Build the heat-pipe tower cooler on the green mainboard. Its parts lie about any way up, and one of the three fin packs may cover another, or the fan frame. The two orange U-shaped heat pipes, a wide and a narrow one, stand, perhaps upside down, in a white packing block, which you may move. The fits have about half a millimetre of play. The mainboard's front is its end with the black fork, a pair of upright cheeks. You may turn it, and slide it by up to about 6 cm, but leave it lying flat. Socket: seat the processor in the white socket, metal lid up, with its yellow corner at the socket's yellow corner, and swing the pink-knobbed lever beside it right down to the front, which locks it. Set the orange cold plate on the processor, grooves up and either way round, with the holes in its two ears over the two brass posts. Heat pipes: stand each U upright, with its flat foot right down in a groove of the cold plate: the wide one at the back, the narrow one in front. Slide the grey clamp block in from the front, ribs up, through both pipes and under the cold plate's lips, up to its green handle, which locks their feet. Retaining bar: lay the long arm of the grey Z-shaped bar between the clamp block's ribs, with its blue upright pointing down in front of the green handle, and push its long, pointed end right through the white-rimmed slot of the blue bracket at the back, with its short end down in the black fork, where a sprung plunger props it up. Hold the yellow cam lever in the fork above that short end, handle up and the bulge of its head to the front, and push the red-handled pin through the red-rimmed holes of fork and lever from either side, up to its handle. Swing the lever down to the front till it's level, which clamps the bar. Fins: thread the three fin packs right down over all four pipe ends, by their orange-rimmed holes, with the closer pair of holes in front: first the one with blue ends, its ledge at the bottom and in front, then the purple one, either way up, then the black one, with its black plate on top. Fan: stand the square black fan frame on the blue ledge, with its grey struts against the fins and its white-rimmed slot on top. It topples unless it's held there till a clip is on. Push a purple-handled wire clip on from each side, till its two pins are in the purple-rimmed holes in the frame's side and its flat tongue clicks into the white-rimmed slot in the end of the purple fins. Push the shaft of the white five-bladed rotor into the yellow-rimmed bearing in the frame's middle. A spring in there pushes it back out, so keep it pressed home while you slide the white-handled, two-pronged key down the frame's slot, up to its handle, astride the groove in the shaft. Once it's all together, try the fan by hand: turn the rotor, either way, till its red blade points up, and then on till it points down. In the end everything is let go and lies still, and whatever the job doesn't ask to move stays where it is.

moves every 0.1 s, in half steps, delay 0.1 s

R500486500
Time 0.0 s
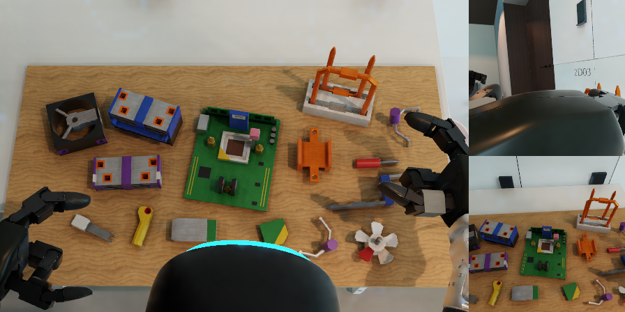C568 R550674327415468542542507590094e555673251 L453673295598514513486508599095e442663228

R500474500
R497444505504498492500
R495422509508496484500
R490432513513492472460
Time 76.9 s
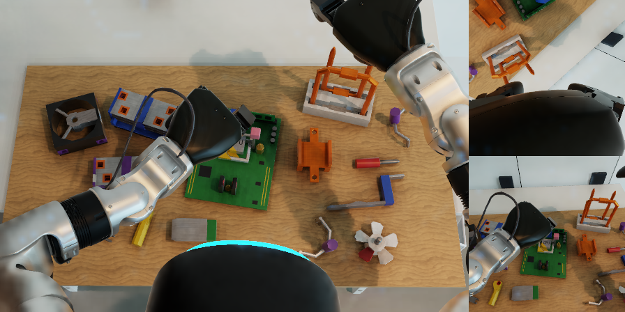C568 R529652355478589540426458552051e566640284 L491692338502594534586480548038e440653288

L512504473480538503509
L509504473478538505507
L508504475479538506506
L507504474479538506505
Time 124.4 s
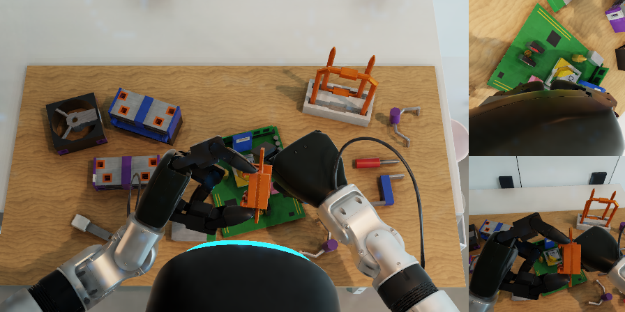C568 R511700326461591513429461559007e557669264 L501658308599495489505441581039e434665265

R498514504
R498510504
R498504504
R497500505
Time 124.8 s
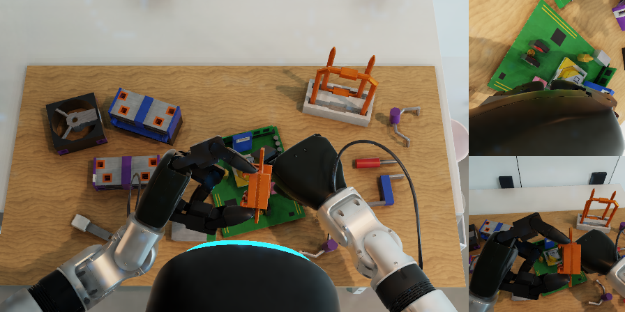C568 R512703326461591513429461559007e556669264 L501658308599495489505441581039e434665265

R497496505
R497496505
R498496504
R498496504
R498496504
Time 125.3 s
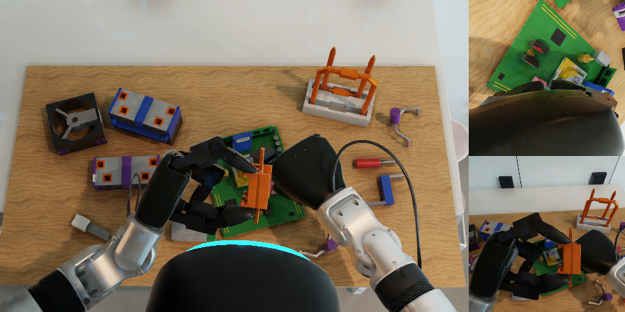C568 R511703326461591513429461559007e556670265 L501658308599495489505441581039e434665265

hold
hold
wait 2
R500504500
R500508500
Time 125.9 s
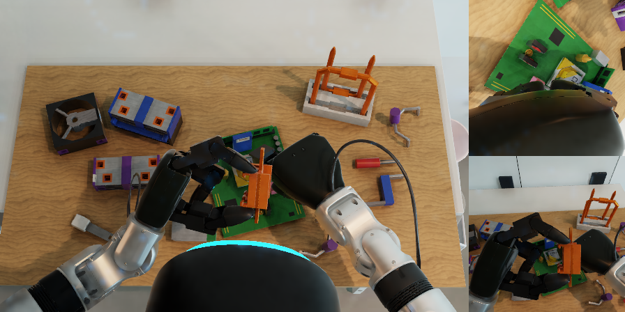C568 R511703327461591514429461558007e556670265 L501658308599495489505441581039e434665265

R500512500
R502516499
R500516497
R499516496
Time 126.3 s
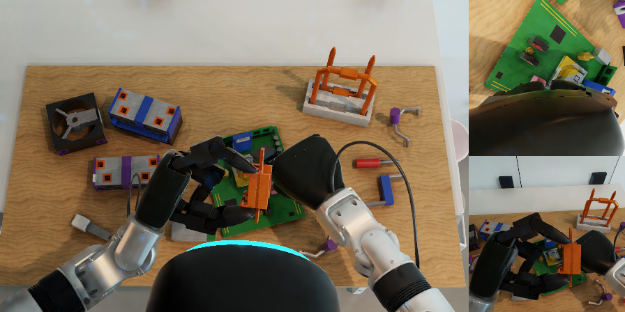C568 R511705327461591515430460559007e555670265 L501658308599495489505441581039e434665265

R498514497
R499516498
R499518496
R500500500500500500500
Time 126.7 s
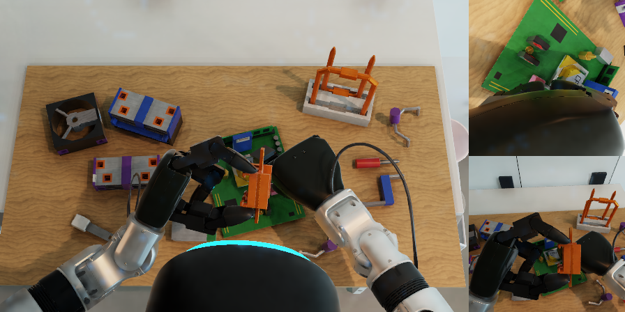C568 R511705328460590517430458558006e555670265 L501658308599495489505441581039e434665265

R500500500
hold
hold
hold
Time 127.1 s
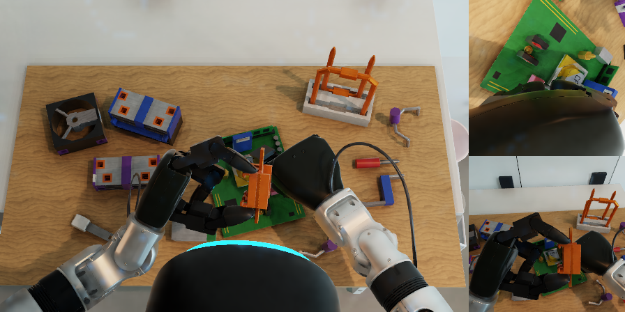C568 R511705328460590516430459558006e555670266 L501658308599495489505441581039e434665265

R499488498
R499474498
R510434515506500498500
R522404531510502497500
R531390545513504494529
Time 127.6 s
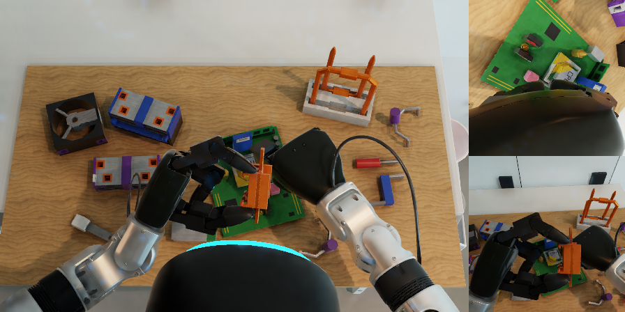C568 R513697330463591518428460557006e557668267 L501658308599495489505441581039e434665265

R534388552515504493529
R541392557514506492522
R542392559514506492515
R542394559515504493511
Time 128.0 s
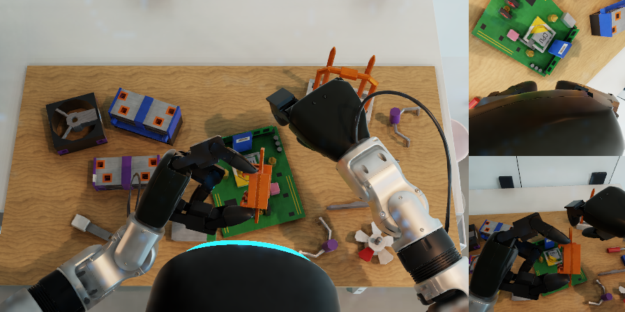C568 R518679339468591527427458555022e560662273 L501658308599495489505441581039e434665265

R545396559514504492508
R549400561514506492507
R549398561514506492506
R541426544511506494505
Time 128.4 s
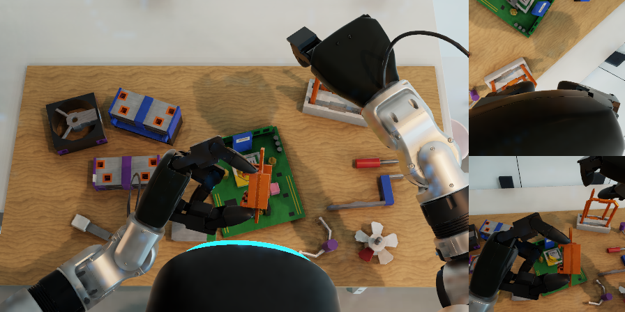C568 R525658351475589538425458551026e562652281 L501658308599495489505441581039e434665265

R531452529505506496505
R520478515502504499505
R513484507501504502505
R511492504501502502505
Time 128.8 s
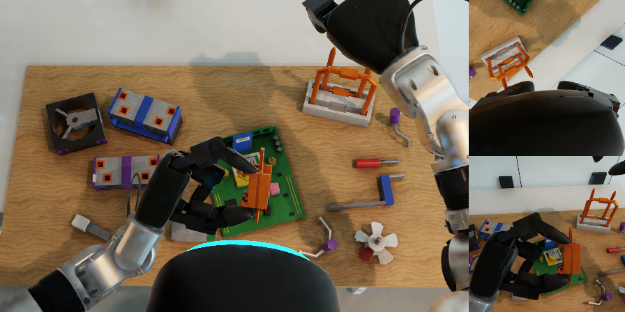C568 R528653355478589540425459551026e562647284 L501658308599495489505441581039e434665265

R508490504502502503505
R508490504501502502505
R508490504501502502505
R507492502501502502505
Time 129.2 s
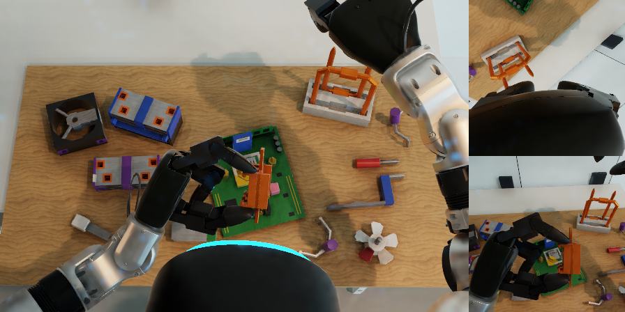C568 R529652355478589540425458551026e562647284 L501658308599495489505441581039e434665265

R503496500501502502505
R501496502501500502505
R500498500500500500505
R500502500500500500505
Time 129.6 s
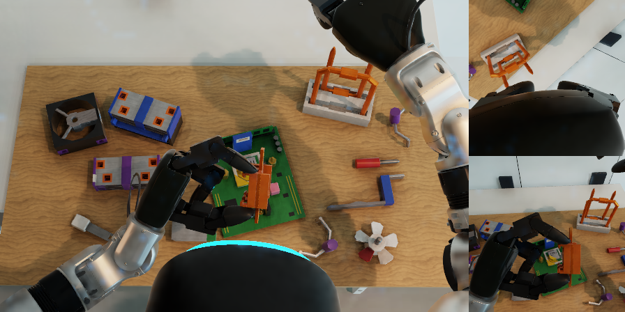C568 R529652355478588541426457551026e562646284 L501658308599495489505441581039e434665265

R500500500500500500505
R500500500500500500505 L501512507507504515490
R500500500500500500505 L503522513512508528490
L503532520517510540490
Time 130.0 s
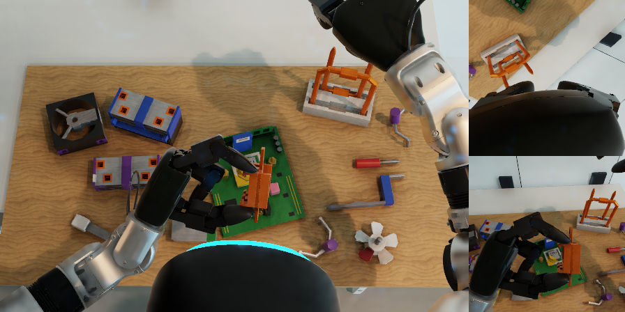C568 R529652355477588541426457552027e562646284 L501659309599502487511438578039e433664266

L503536520517510543490
L503538520517508543490
L502540519515508542490
L501538520515508542490
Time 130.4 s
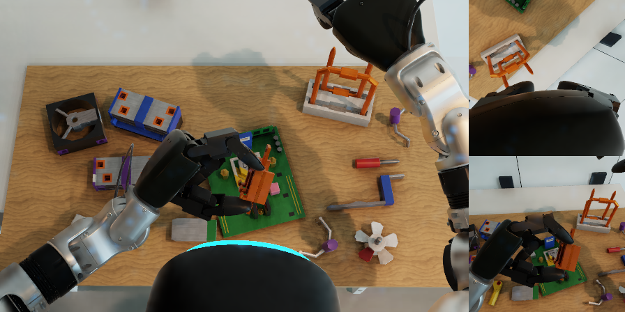C568 R529652355477588541426457552027e562646284 L502664312594528482532436570039e433660272

L500538523517508543490
L500536523517508543490
L500538523517508543490
L499538524517508543490
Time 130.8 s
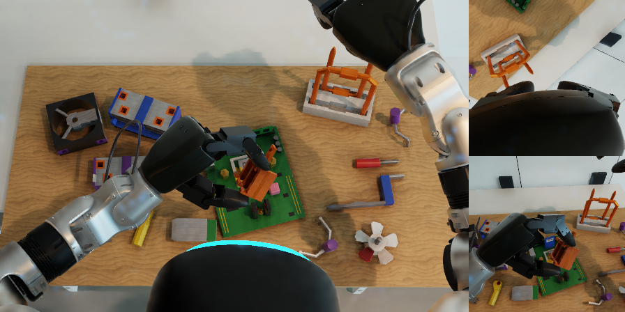C568 R529652355477588541426457552027e562646284 L503669314585549480550439561039e433658276

L499536524517508543490
L499536524517508543490
L499534524517508543490
L500534526518506542490
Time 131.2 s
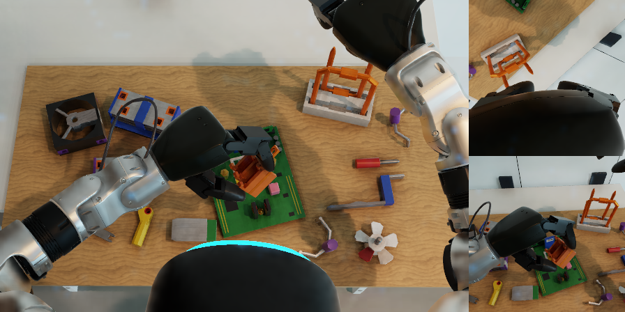C568 R529652355477588541426457552027e562646284 L503676318565573482570450550039e435655282

L500534526518506542490e520498522
L500534526518506542490e522500524
L500532528518508542490
L499528531520506541490
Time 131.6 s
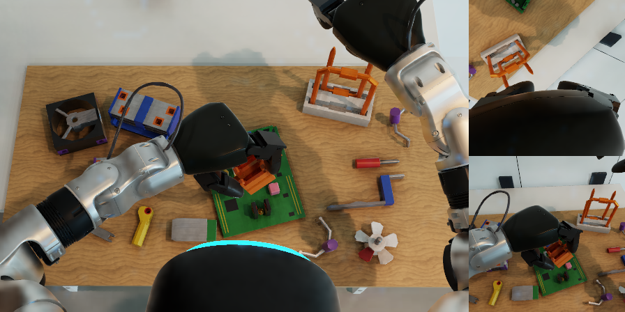C568 R529652355477588541426457552027e562646284 L504681321544589487584464541039e438654286

L498532527518508542490
L498536527518506542490
L500536528518506542490
L498536527517506537490
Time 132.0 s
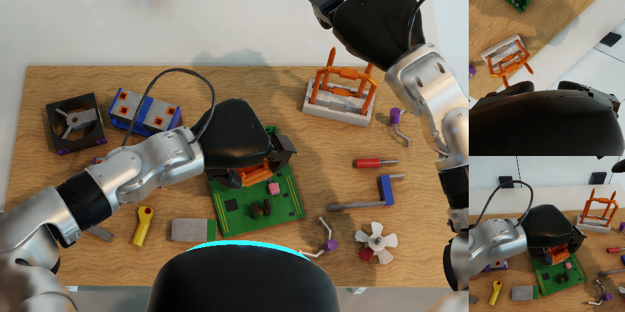C568 R529652355477588541426457552027e562646284 L505688324520598494593483531039e443653290

L496534524514504530490
L496528521512502524490
L498522520509502518490
L498510517509500511490
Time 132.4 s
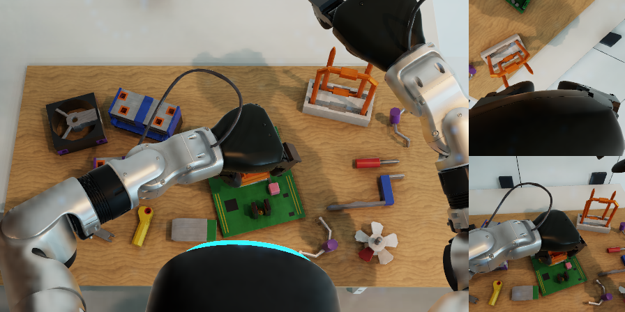C568 R529652355477588541426457552027e562646284 L505694326504600499596496527039e446653293

L498508514507498505490
L500506510
L502508512
L500510510
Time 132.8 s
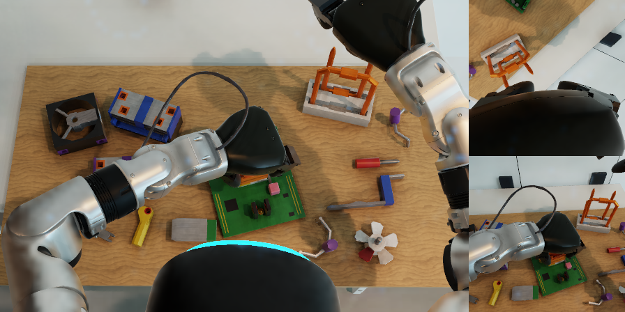C568 R529652355477588541426457552027e562646284 L505696326502600501596498526039e448653293

L502510509
L502506509
L502500509
L502496509
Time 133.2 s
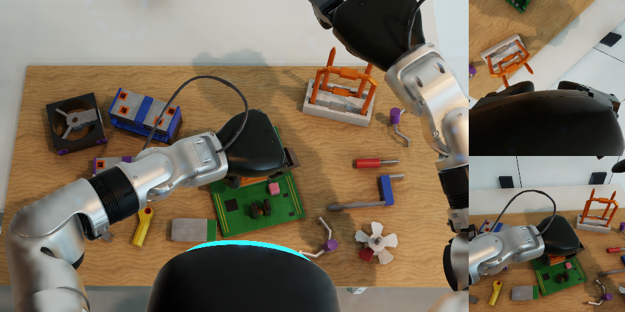C568 R529652355477588541426457552027e562646284 L505698326501600501596498527039e448654293

L502494506
L501494507
L502494509
L501496507
L501496507
L502494506
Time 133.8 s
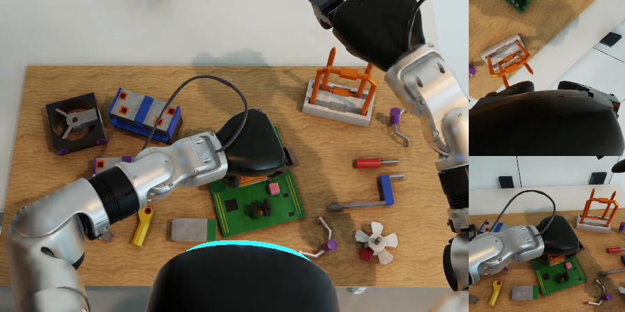C568 R529652355477588541426457552027e562646284 L505698327501600502596498527039e448654293

L502496503
hold
hold
hold
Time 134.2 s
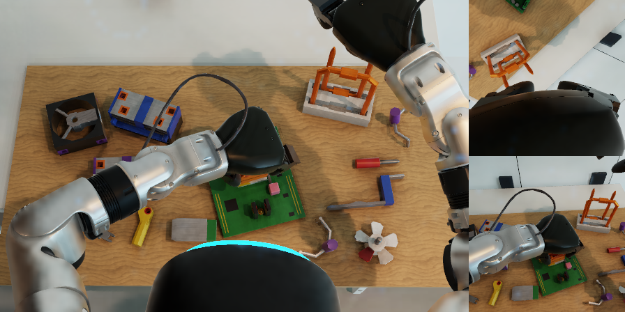C568 R529652355477588541426457552027e562646284 L505697327502600502596498527039e448654293

hold
L500504500498500501490
L502508499497500502490
L500512500
L499514498495500504490
L498514497
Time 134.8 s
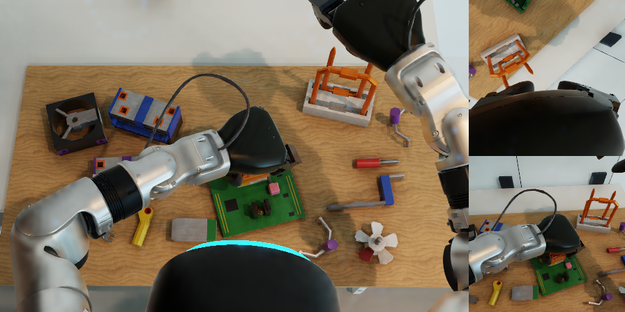C568 R529652355477588541426457552027e562646284 L505698327501600501596498528039e449654294

L498514497
L499514498
L498516497
L498518497
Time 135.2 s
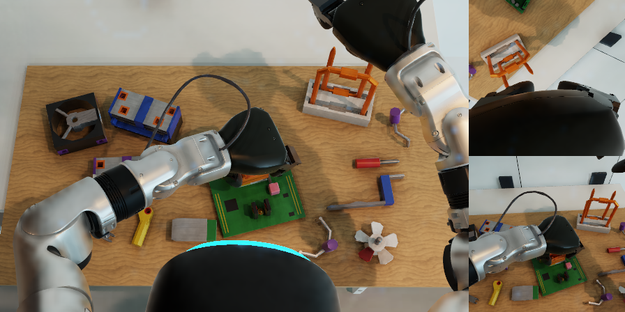C568 R529652355477588541426457552027e562646284 L506700328502600501596498528039e450654294

L496522495
L495520494
L493518491
L491518489495500504490
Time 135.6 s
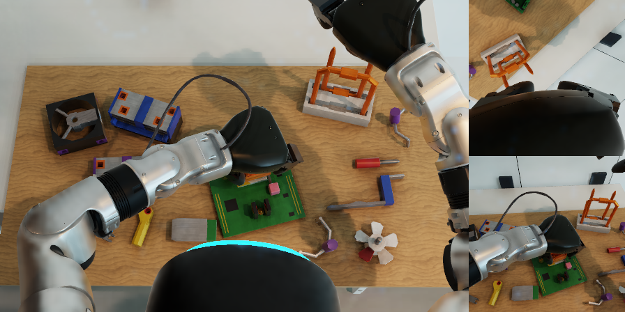C568 R529652355477588541426457552027e562646284 L506700329503600502596497528039e451655294

L491518489495500504490
L491518489495500504490
L491518489495500504490
L490516490497500505490
L491516489497500505490
L491518489495496504490
L493516491494492505490
L493516491494490505490
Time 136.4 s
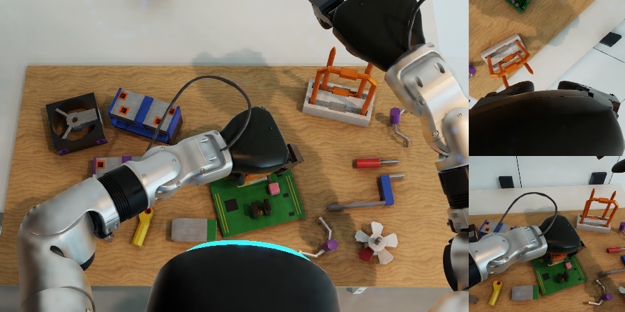C568 R529652355477588541426457552027e562646284 L507700329504600503596496529039e451655294

L494514492494488505490
L491514492497500505490
L488514492497510505490
L487514490495520507490
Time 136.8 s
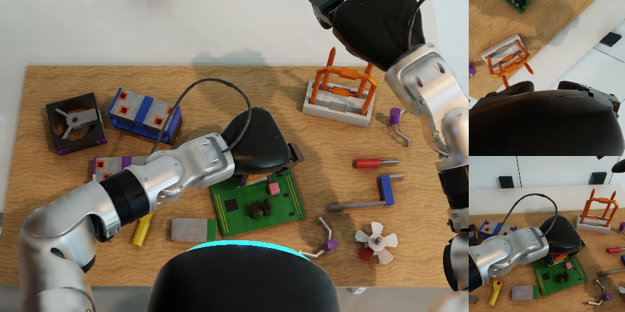C568 R529652355477588541426457552027e562646284 L507700329504600503595496530039e451655294

L484514490495522507490
L487514490495508507490
L491514489494492505490
L491514492495488504490
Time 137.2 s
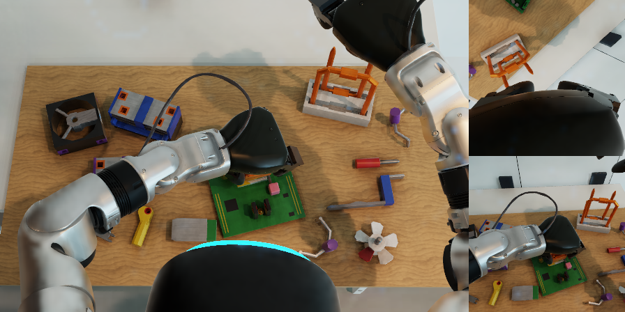C568 R529652355477588541426457552027e562646284 L507700328504600503597496524039e451654294

L491512492495494504490
L491512492495498507490
L489512493495498507490
L489512493495498507490
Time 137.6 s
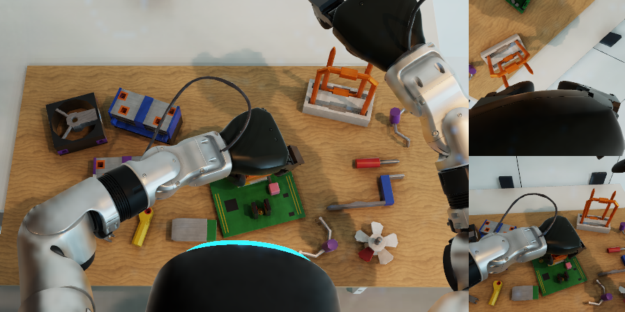C568 R529652355477588541426457552027e562646284 L507700328504600503596496527039e451655294

L489512493495498507490
L489512493497498505490
L489512493497500505490
L492502493
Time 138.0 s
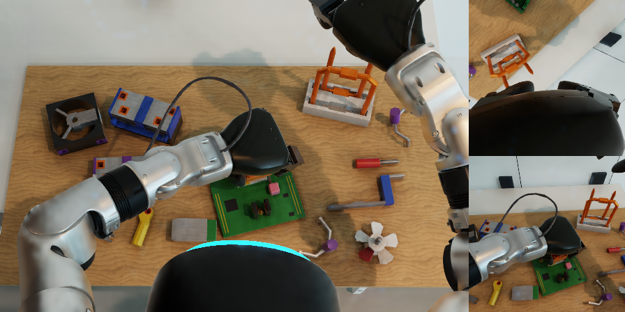C568 R529652355477588541426457552027e562646284 L507700328504600503596496527039e451655294

L493494495
L493486498497500502490
L495478504
L502470506502498496490
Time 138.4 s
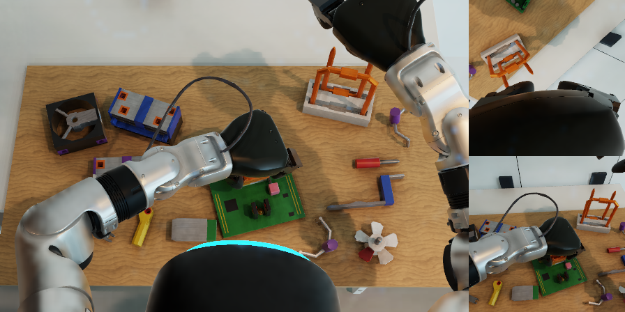C568 R529652355477588541426457552027e562646284 L505700327500600500596500527039e450654294

L511464507505500493490
L509470508505500493490
L506480508
L505486506
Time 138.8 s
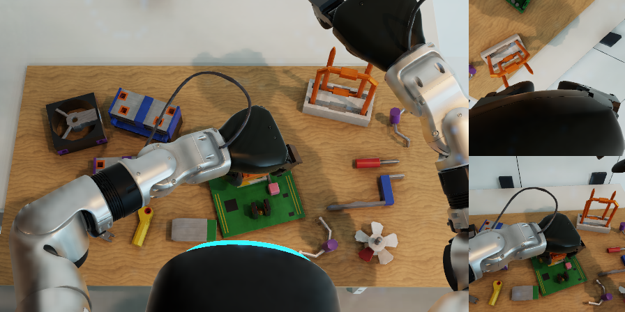C568 R529652355477588541426457552027e562646284 L506697327501600501596499527039e449653294

L505488506
L505488506
L505488506
L504490505
L502494503
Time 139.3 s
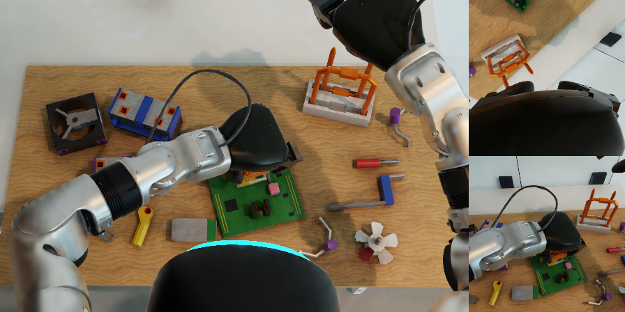C568 R529652355477588541426457552027e562646284 L506696328502600501596497527039e449653294

L501498502
L501498502
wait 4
L499504498494502499490
L496508495487506500490
L495510494484508500490
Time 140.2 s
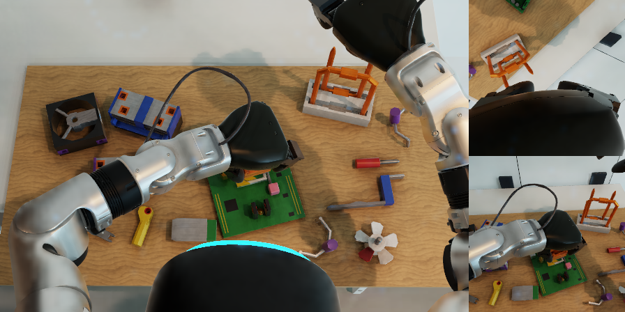C568 R529652355477588541426457552027e562646284 L506696328503600500596497527039e449653294

L495512491483508501490
L498510491487506500490
L499508493493504501490
L499506493
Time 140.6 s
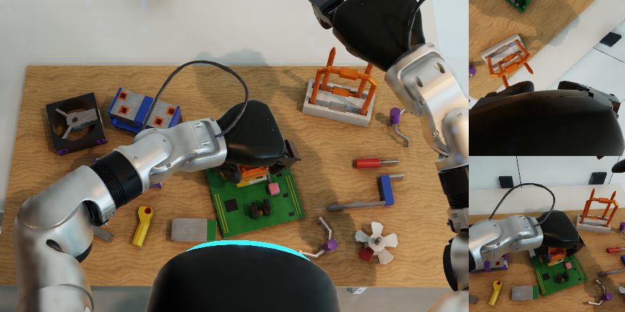C568 R529652355477588541426457552027e562646284 L505697328503600492597499524039e451652295

L501504494
L501504494
L501504494
L500502497
hold
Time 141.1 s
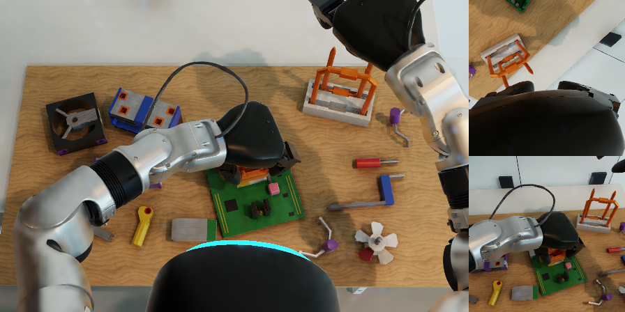C568 R529652355477588541426457552027e562646284 L505697327503600492597499523039e451652295

hold
hold
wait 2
L500504500
L500506500
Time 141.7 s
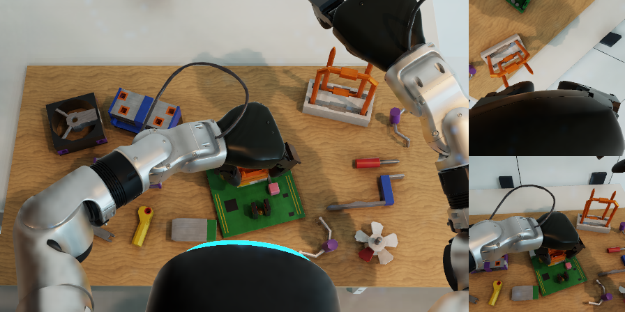C568 R529652355477588541426457552027e562646284 L505697327503600492597499523039e451652295

L500510500
L500512500
L498514501
L497514500
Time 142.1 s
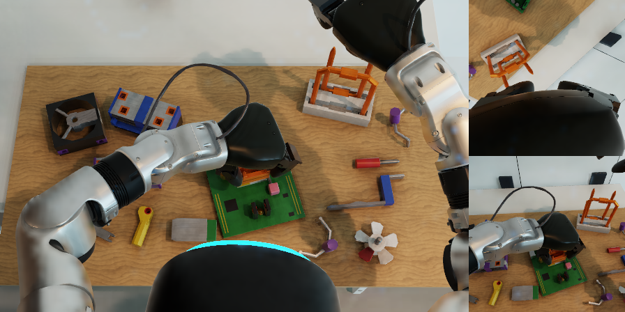C568 R529652355477588541426457552027e562646284 L506698327503600492597499523039e451652295

L496514498
L496514498
L497514500
L497516500
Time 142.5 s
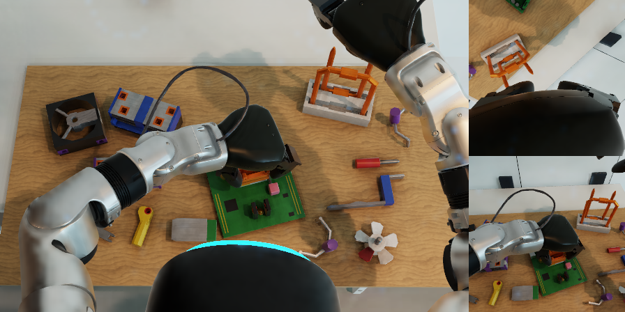C568 R529652355477588541426457552027e562646284 L506700327504600492597498523039e452653295

L496516498
L495518497
L493518495
L492516493
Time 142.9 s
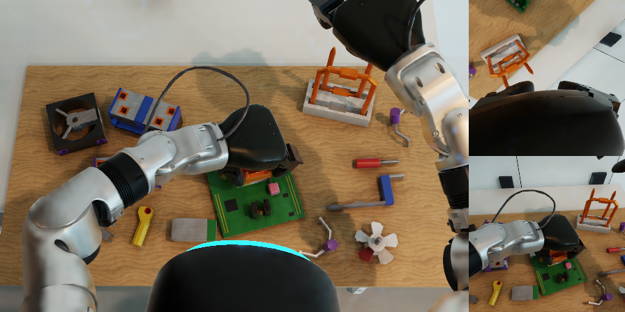C568 R529652355477588541426457552027e562646284 L507700328506600493597496522039e453653295

L489516493498498507490
L491516492498498507490
L491516492497500505490
L489516493497500505490
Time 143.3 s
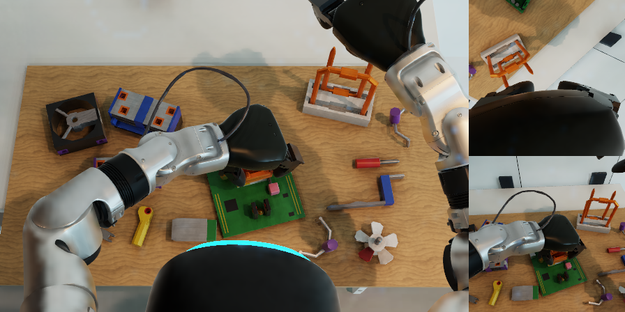C568 R529652355477588541426457552027e562646284 L507700328506600493597496523039e453653295

L489516493497500505490
L489516493498500507490
L489516493498500507490
L491514492498496507490
L492514493498492507490
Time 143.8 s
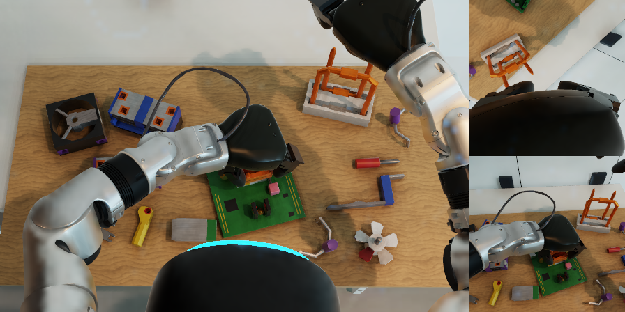C568 R529652355477588541426457552027e562646284 L507700328506600493597496523039e453653295

L492514493497488505490
L492514493497488505490
L491514495497498505490
L486514496498510507490
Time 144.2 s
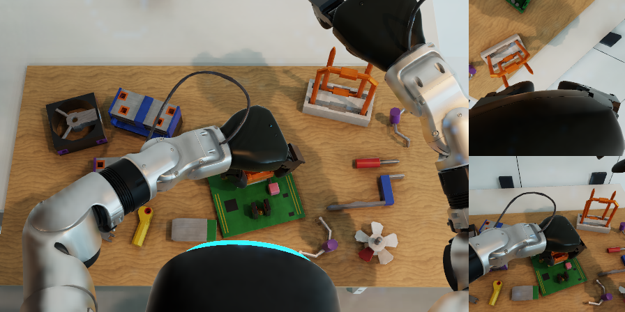C568 R529652355477588541426457552027e562646284 L507700328506600493596496527039e453654295

L483514495498518507490
L484514492497522505490
L487514493497506505490
L489514493497492505490
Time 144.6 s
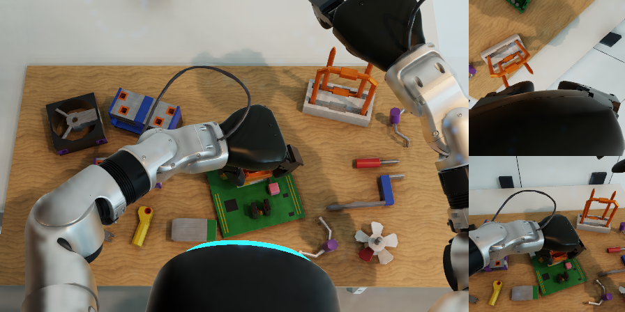C568 R529652355477588541426457552027e562646284 L507700328506600493598496518039e453653296

L492512493497488505490
L492512493497494505490
L489512493497498505490
L489514493497498505490
